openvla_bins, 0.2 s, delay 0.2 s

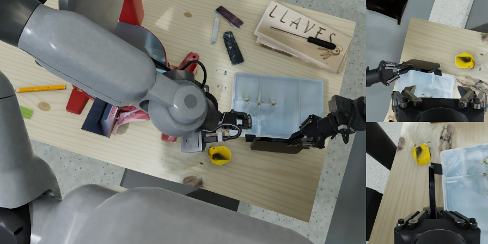R 307 61 938, -44 35 83, 10 -90 43, 11. L 118 17 788, 47 18 87, -89 11 45, 88. Camera 1020, 0 -20 -98

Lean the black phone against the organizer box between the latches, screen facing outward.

128 126 130 128 128 128 0 128 128 128 128 128 128 255
